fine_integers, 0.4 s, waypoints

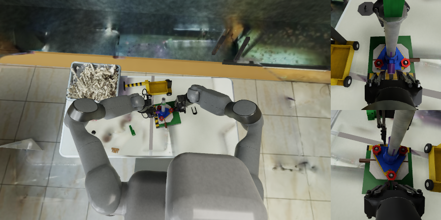R 509 -7 63, -5 35 -94, 95 29 6, 9. L 477 109 73, 10 -40 -91, -97 -24 -1, 34. Camera 70 47 1388, 32 0 -95, 5 -100 1
50943,-667,6299,-16910,-23162,-3702,877,47723,10893,7337,22352,-17545,4910,3419

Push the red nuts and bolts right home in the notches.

50595,98,6326,-16865,-23147,-3743,830,47759,10900,7304,22370,-17524,4909,3481
